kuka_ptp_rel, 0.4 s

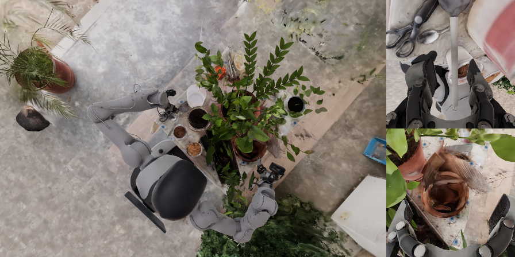R joints -59 -24 101 -123 -15 13 78, 457 -333 388, 78 24 -58, 29 -96 0, 121. L joints 132 0 -127 -119 -42 44 -52, 306 306 155, 6 -36 -93, 48 -81 34, 42. Camera 272 90 1388, 3 3 -100, 68 -73 0

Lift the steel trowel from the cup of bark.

L: PTP_REL {A1 0.92, A2 -0.34, A3 0.88, A4 0.06, A5 -3.45, A6 -0.21, A7 3.36}
L: GRIP(41.9)
